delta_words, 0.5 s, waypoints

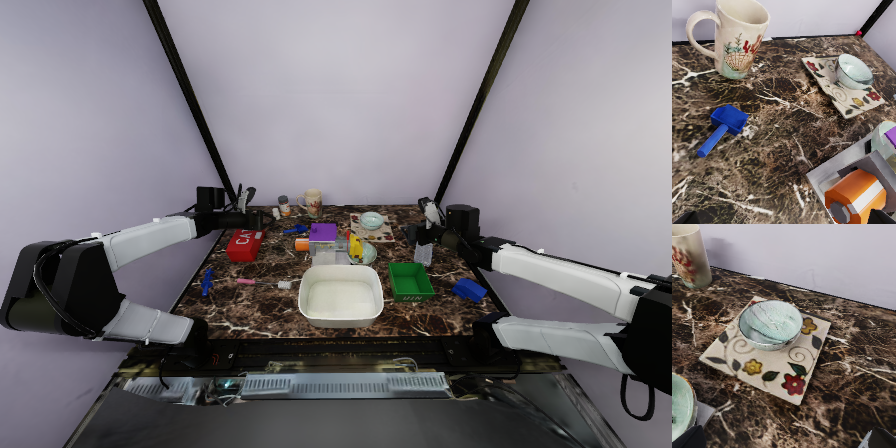R 278 446 509, -33 41 85, 93 -3 37, 87. L -258 437 538, 63 47 62, 78 -38 -51, 87. Camera 643, 0 65 76, 100 0 0

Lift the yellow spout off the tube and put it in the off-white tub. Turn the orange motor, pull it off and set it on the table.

R left 58 down 5 near 5 tipnear 3 ccw 26 tipright 5 close 8 L right 50 down 40 away 1 tipnear 11 cw 25 tipright 4 close 9
